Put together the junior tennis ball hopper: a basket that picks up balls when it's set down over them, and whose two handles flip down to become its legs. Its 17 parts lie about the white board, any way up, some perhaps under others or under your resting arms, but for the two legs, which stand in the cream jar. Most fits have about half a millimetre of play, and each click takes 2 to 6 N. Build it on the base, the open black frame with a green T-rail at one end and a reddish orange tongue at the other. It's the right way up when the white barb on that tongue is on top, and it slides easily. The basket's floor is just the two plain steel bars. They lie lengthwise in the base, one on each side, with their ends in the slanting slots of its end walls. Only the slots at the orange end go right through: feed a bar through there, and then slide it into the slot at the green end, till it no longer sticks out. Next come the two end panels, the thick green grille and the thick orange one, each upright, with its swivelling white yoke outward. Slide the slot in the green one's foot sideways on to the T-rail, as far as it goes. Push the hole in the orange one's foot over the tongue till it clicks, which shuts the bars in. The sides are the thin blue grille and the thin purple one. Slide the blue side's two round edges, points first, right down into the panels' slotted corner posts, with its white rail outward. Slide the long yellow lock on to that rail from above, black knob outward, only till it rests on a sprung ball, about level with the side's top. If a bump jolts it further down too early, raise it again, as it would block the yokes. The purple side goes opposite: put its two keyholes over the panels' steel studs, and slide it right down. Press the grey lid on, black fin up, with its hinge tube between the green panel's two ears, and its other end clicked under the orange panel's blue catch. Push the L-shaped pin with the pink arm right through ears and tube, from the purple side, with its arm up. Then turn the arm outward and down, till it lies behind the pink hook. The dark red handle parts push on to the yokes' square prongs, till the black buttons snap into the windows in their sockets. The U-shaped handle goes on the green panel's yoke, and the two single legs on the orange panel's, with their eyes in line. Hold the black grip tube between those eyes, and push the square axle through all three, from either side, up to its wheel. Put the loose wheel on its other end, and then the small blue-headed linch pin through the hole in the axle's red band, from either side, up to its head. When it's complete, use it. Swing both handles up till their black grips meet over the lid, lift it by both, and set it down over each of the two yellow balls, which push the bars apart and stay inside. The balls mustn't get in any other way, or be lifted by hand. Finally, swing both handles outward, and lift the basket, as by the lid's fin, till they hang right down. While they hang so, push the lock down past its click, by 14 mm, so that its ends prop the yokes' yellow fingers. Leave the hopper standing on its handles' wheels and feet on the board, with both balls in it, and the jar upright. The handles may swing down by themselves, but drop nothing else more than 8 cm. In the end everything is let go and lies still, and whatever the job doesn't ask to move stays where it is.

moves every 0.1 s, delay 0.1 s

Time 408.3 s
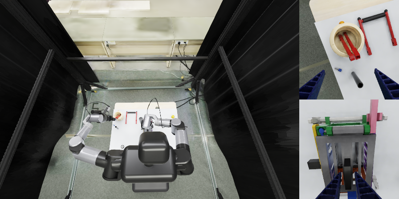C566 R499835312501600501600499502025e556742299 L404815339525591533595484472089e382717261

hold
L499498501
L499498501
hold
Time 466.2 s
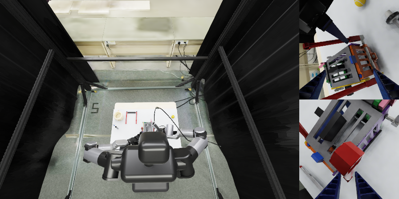C566 R514838302449585514570531565026e602739280 L493825293567563538473569433085e391747254

R510484497
R512479497
R510483496503497500500
R507489495507493501500
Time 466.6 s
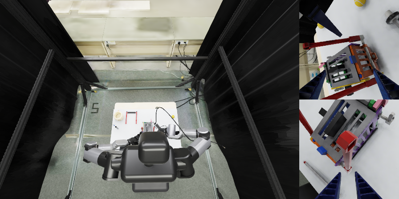C566 R518832301449585515569530566026e606735279 L493825293567563538473569433085e391747254

R505498491510490502505
R505505488512488502505
R505509485513487502505
R506510484513487502500
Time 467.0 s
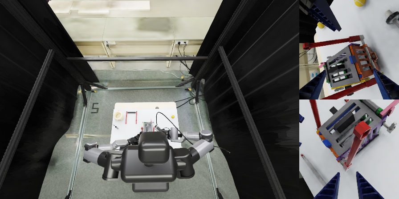C566 R520831298443580520557520580031e611734273 L493825293567563538473569433085e391747254

R508511482512488501500
R509512483513488501500
R509512482513487502500e507511464
R510514481512488502500e505511463
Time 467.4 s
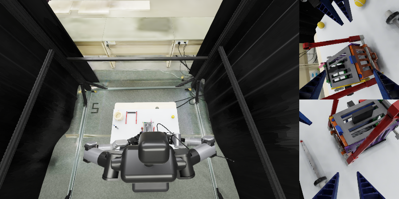C566 R522835292436573524538504592033e614737262 L493825293567563538473569433085e391747254

R511514481512489502500
R509514480513488501500
R509514481513488501500
R509513481513488502500
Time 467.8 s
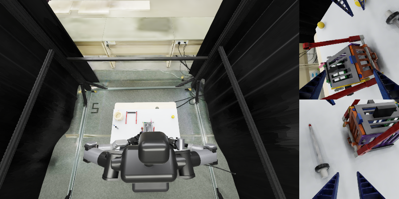C566 R526840284429566525520486597033e616741249 L493825293567563538473569433085e391747254

R510513482513488502500
R509513482513488502500
R508513484513488501500
R508512485513488501500
